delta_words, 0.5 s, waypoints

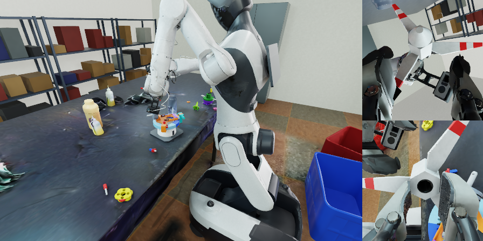R -158 369 1098, -29 33 -90, -71 56 43, 29. L -155 364 1016, -18 46 87, -96 -29 -4, 56. Camera 684, 0 47 88, 100 0 0

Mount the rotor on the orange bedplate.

R left 2 up 4 near 6 tipnear 1 close 29 L right 0 tipaway 0 open 1
